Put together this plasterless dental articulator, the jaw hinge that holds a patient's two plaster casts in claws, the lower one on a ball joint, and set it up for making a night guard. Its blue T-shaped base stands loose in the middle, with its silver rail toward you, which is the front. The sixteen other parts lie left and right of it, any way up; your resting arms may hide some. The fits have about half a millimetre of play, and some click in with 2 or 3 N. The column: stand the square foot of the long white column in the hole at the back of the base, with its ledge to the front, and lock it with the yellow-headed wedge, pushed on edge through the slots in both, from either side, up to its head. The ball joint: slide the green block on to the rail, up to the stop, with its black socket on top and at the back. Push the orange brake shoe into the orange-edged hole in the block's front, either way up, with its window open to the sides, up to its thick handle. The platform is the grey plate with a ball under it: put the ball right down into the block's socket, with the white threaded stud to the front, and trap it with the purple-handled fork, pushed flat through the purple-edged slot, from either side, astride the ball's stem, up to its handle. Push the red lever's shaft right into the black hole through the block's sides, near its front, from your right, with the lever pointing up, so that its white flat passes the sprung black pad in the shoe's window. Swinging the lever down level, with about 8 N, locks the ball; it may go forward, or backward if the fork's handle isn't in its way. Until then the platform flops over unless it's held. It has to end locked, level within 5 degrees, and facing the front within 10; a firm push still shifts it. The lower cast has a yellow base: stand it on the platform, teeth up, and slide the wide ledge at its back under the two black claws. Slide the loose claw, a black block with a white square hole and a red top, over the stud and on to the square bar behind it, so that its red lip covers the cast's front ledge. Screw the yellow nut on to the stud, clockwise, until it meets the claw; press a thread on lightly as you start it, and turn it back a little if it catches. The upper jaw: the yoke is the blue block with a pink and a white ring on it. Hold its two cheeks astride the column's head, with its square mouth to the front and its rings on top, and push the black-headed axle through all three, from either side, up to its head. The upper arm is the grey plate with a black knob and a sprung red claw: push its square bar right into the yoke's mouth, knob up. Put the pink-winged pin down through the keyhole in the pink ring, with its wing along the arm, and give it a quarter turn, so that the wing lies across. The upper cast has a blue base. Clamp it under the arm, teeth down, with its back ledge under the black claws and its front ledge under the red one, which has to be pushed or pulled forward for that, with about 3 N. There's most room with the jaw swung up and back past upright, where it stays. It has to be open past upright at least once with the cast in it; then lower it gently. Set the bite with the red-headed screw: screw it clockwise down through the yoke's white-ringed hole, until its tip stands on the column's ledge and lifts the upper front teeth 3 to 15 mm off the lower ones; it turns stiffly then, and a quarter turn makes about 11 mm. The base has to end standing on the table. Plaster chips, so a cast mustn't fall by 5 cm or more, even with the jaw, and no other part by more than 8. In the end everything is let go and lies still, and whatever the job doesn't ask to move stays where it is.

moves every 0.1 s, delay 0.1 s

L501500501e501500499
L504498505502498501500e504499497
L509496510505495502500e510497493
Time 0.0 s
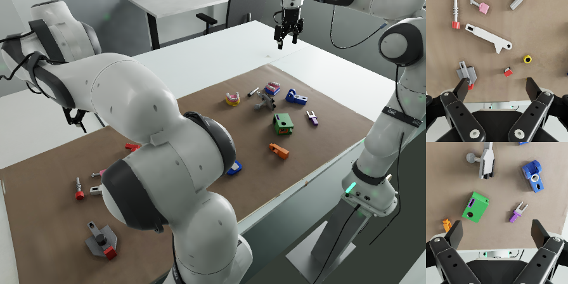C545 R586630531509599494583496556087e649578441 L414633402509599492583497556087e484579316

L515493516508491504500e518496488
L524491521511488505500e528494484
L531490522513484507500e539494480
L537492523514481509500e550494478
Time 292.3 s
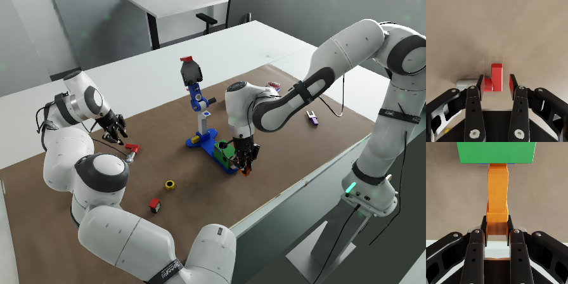C545 R535698411516597480581499559025e632581430 L403701457528596506523487597041e430634343

R495502507
R495503507
R495503507
R495503507
R495503506
R496503505
R498503503
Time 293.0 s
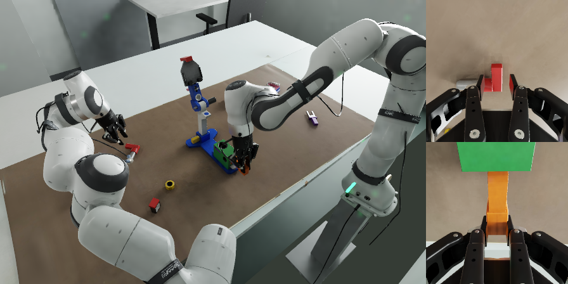C545 R534698412515597480581500559025e632581431 L403701457528596506523487597041e430634343

R499502501
hold
hold
hold
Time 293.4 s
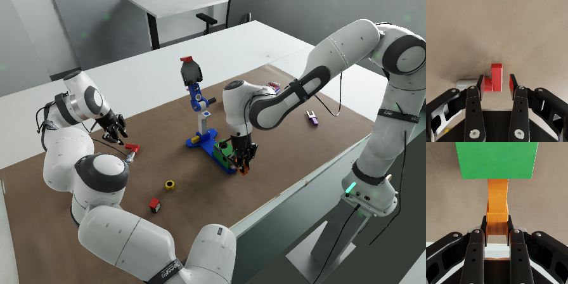C545 R533698413516596478581500559025e631582432 L403701457528596506523487597041e430634343

hold
R500500501
R499500502
R496500506
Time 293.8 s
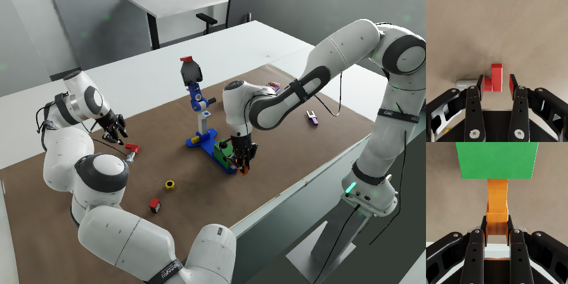C545 R534698413516596479580500560025e631582432 L403701457528596506523487597041e430634343

R494500509
R491500512
R489500514
R489501515
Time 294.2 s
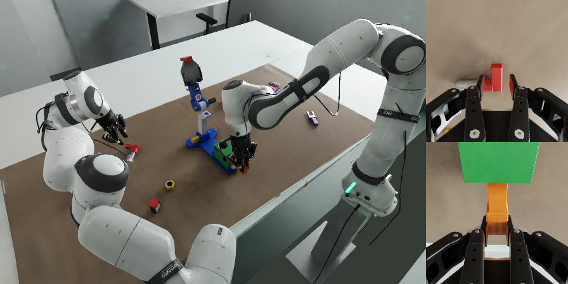C545 R533698414516597480580499560025e630582433 L403701457528596506523487597041e430634343

R490500514
R492500511
R493500510
R495500508
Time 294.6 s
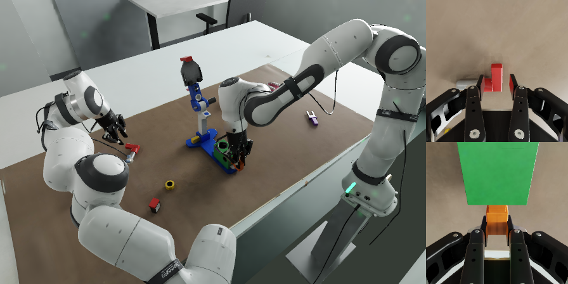C545 R529698418516597480580500560025e628584435 L403701457528596506523487597041e430634343

R496500506
R497500505
R497500504
R497500504
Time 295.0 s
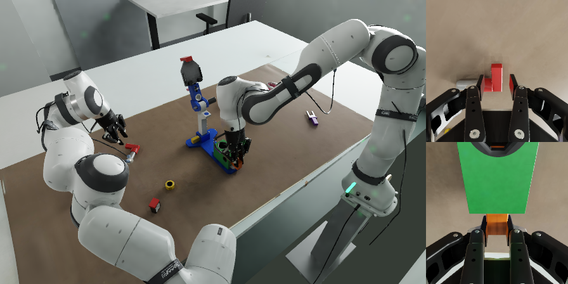C545 R528698420516597480580499560025e627585436 L403701457528596506523487597041e430634343

R497500504
R498500504
R499500503
hold
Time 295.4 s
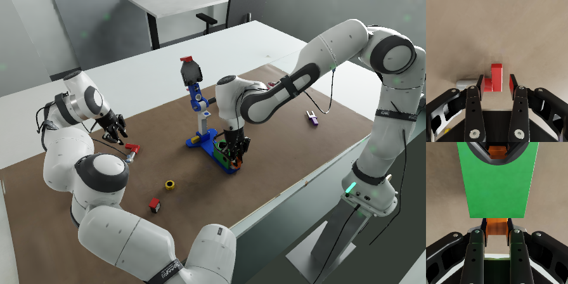C545 R527698421516597480580499560025e626585437 L403701457528596506523487597041e430634343

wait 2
L502507501
L504515501
L504515501
L504518501
L503519502500501500500
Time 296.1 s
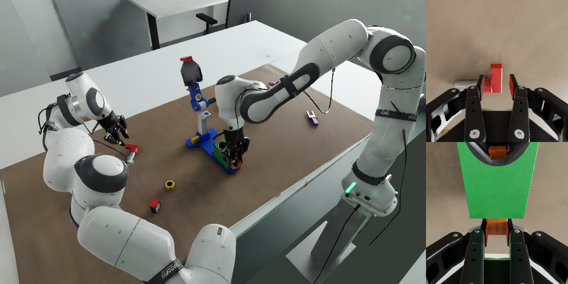C545 R527698421516597480580499560025e626585437 L405703457528596506523487597041e429635342

L503519502
L501516503
L501515503
L500515503
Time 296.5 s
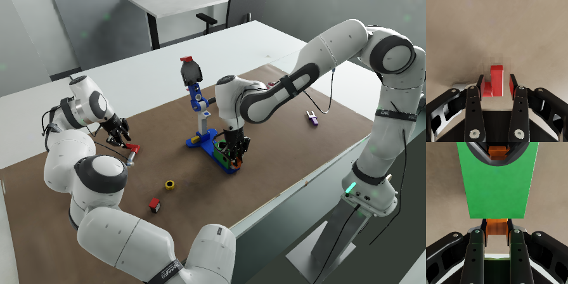C545 R527698421516597480580499560025e626585437 L406706457528596505524488596041e429635342

L500513503
L500514503
L501515503
L500514503
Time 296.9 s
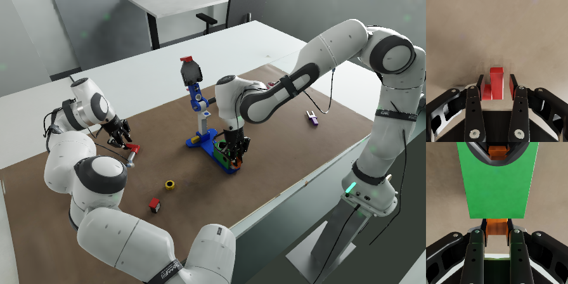C545 R527698421516597480580499560025e626585437 L407708457528596505524488596041e429636342

L500511502
L499509502
L498507502
L498506502
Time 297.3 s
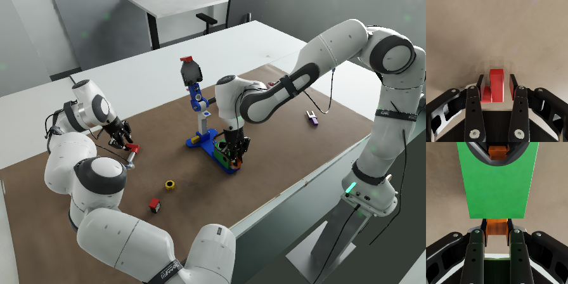C545 R527698421516597480580499560025e626585437 L407710457528596505524488596041e428636342

L498506503
L499506503
L500504503
L500502502
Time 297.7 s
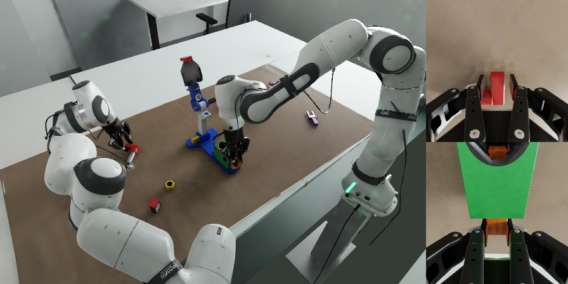C545 R527698421516597480580499560025e626585437 L407711457528596505524488596041e428637342

L500500502
L500498502
L500497502
L499498501
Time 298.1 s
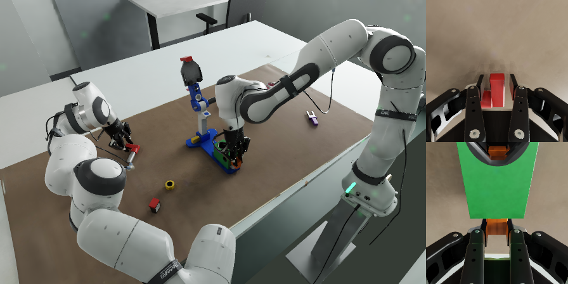C545 R527698421516597480580499560025e626585437 L407712457528596505524487596041e428638342

L499499501
hold
hold
hold
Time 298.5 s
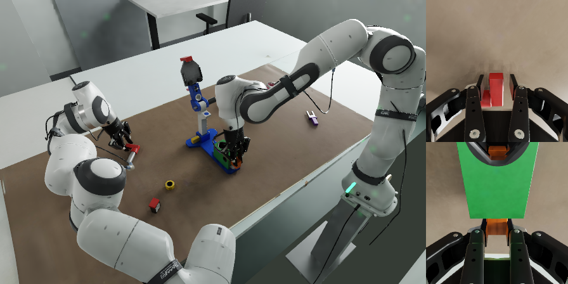C545 R527698421516597480580499560025e626585437 L407711458528596506524487596041e428638342

hold
hold
hold
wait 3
L499499499499500500460
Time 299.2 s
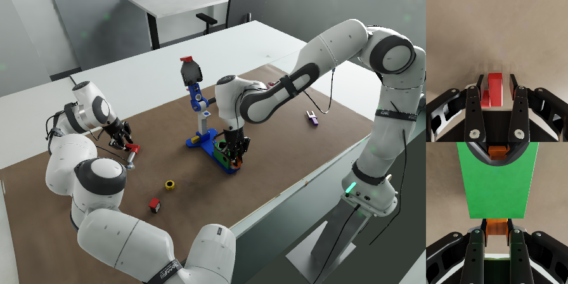C545 R527698421516597480580499560025e626585437 L407712458528596506523487596041e428638342

L499499499499500500460
L500500500500500500460
L500500500500500500476
L500500500500500500478
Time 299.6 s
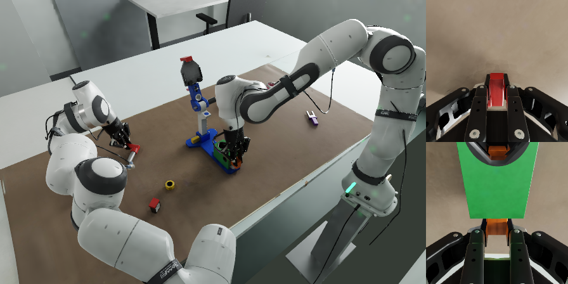C545 R527698421516597480580499560025e626585437 L407711458529596505523488596021e428638343

L500500500500500500478
L500500500500500500478
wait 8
R500500501500500500514 L500495500
R500500501500500500512 L500490500
R500500501500500500512 L500478500
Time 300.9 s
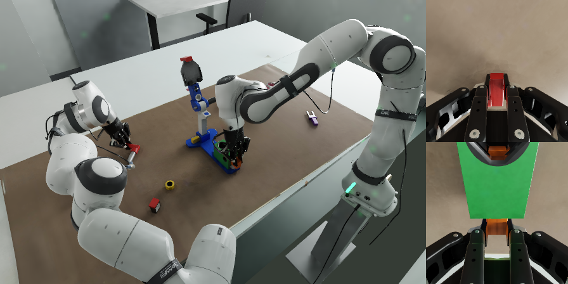C545 R527698421516597480580499560027e626585437 L407711458529596505523488596021e428638343

R499500500500500500507 L500466499
R498499494 L507455497501503500490
R499499492 L514448496502505501490
R499499493 L517452494502507501490
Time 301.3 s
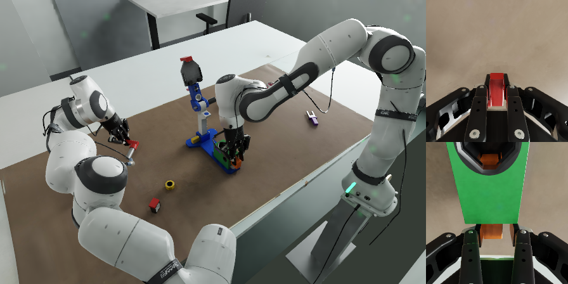C545 R528698423516596479581499559036e626585437 L407704459528596506524487596021e429636343

R499499493 L525456491502508500490
R499499493 L532461487503510500490
R499500495 L537464484504511500490
R499500497 L530474483503509500490
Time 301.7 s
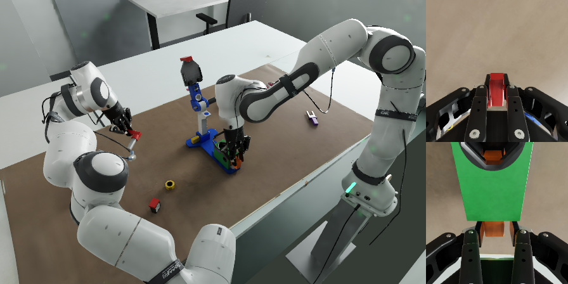C545 R528698422516596479580499560036e626585437 L413691460527596508530484594021e430630341

R498495500 L532475483503509500490
R497491502 L535475484503509500490
R497487503 L541472486504509500490
R498488503 L534478487503508501490
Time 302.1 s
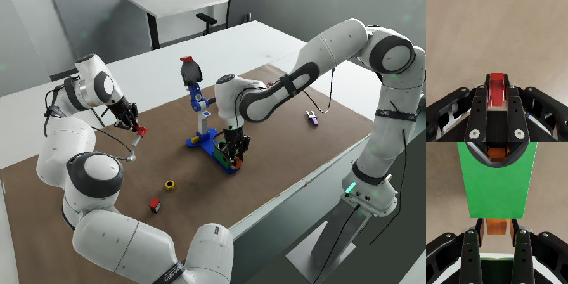C545 R527697422516596479580499560036e626585437 L421683458528596508537481591021e430626337

R497477505 L542474485503509501490
R496465508 L552469484503509502490
R497457509499501501500 L556468483504509502490
R499454510498501503500 L554470482503508502490
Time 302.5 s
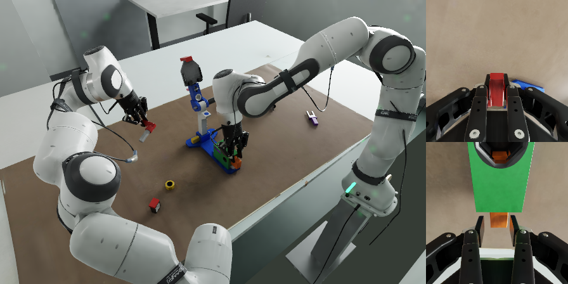C545 R525692423517596479580499560036e627585437 L433675457529595510545478587021e430621333

R503455510497500505500 L550475482502506502490
R506466505496500504500 L536485483501504502490
R510466506494500507500 L536487485501503501490
R512465506492499510500 L539486485502504501490
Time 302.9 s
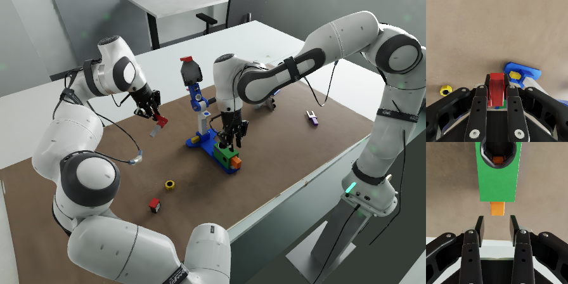C545 R524682426514597480580501561036e629583435 L445667455527596511551476582021e432616330

R515462510490499513500 L544483485502504500490
R516471510493499511500 L536487486501503501490
R520473513494500512500 L537487486501503501490
R523474512493500513500 L540487486501503502490
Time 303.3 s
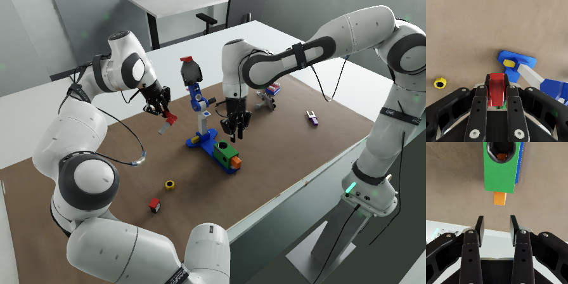C545 R525671428505596471577515562036e637580431 L456661454528595512556474578021e432614327

R524472513492500515500 L545485486501503502490
R520478513494501513500 L537489486
R522478515495501514500 L537489486501502502490
R524478514494501515500 L539489486501503502490
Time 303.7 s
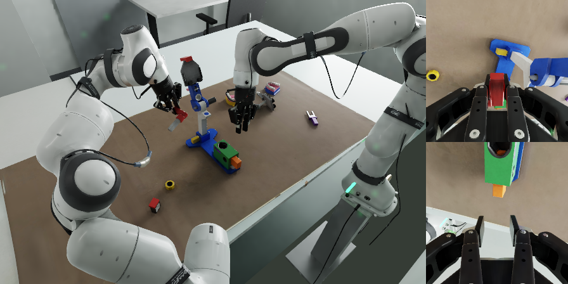C545 R530664432495593464574527562036e646577424 L467656452528595513560472575021e434611327

R526477516493500517500 L544488486501504501490
R523481514494501514500 L536492486501503501490
R525482514494501515507 L538493487501503502490
R526481512494501515507 L541493488501503502490
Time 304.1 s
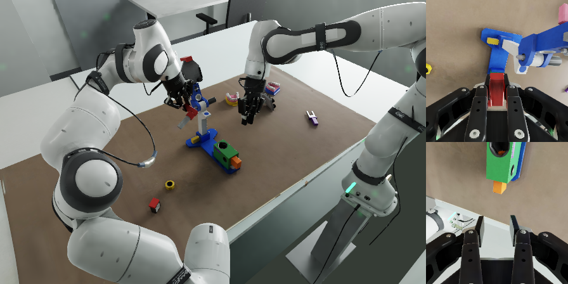C545 R535658437485590459569540561036e653575418 L477651451528595514564471571021e435609327

R528480514493501517506 L547492488501504502490
R524483511494501514500 L539495489
R525483511494501515500 L541495490500503502490
R525484510494501516500 L543495490501503502490
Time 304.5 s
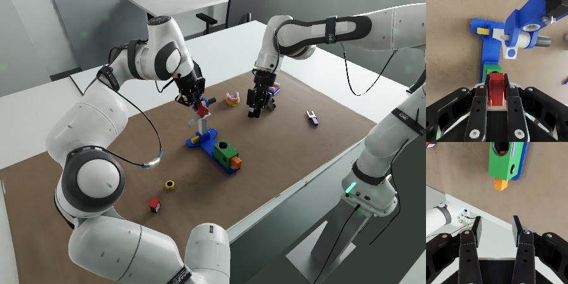C545 R541654441475585454563551559043e659575414 L488648449527595515568470567021e437607327

R527483512493501518500 L549494490501504502490
R523485509494502515500 L540497491500503502490
R523486509494502516500 L542499491500503502490
R521486507494502517500 L544500492501504502490
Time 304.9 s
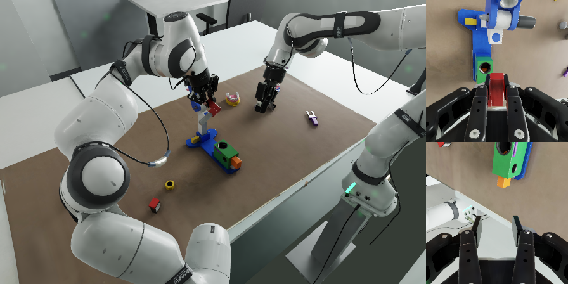C545 R547651445465579449556561556043e664576410 L500645448527595516572469562021e440605329

R523487508493502519500 L549500491502505502490
R519489507495502516500 L540502491501503502490
R518490506495502517500 L541505491501504502490
R516491504494502518500 L542507493501504503490
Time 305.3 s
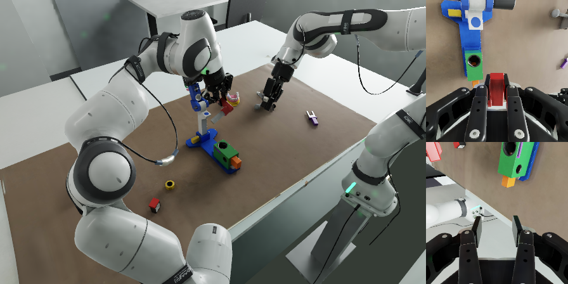C545 R552650448456571445547570554043e669576408 L512643448527595517576468557021e443604331

R516492504494502520500 L548508493502506503490
R514493503495503516500 L539509493501504503490
R512495502495503517500 L538515495502505504490
R509497499495504518500 L537521498503505504490
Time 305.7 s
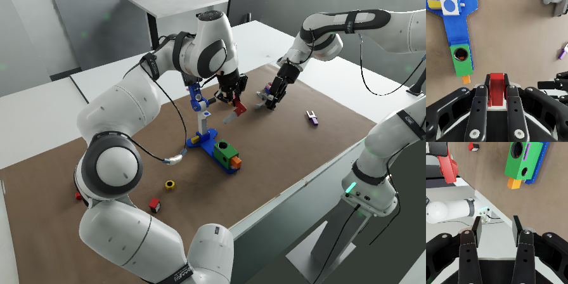C545 R555650450448562442537578550043e671576408 L524643447528594518580467551021e446602334

R508498499494504520500 L538525500504506505490
R508498499495504517500 L530524500503505505490
R505501497496504516500 L524526501503505505490
R501502495496504516500 L516525502503504505490
